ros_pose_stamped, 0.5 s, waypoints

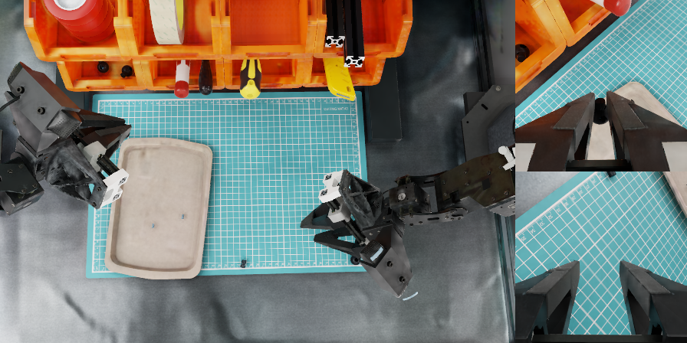R -130 -114 60, -15 73 -66, 61 60 52, 28. L 1 146 185, 51 -59 -63, -72 -69 7, 6. Camera -176 -5 800, 18 -4 -98, -3 -100 3
right_pose: {position: {x: -0.1297, y: -0.1145, z: 0.0596}, orientation: {x: -0.270, y: -0.871, z: -0.360, w: 0.198}}
right_gripper: {position: 0.0278}
left_pose: {position: {x: 0.0013, y: 0.1455, z: 0.1848}, orientation: {x: 0.836, y: -0.337, z: 0.385, w: 0.199}}
left_gripper: {position: 0.0058}

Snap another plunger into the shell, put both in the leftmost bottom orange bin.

right_pose: {position: {x: -0.1305, y: -0.1187, z: 0.0574}, orientation: {x: -0.247, y: -0.884, z: -0.348, w: 0.191}}
right_gripper: {position: 0.0277}
left_pose: {position: {x: 0.0056, y: 0.1436, z: 0.1928}, orientation: {x: 0.832, y: -0.317, z: 0.413, w: 0.194}}
left_gripper: {position: 0.0000}
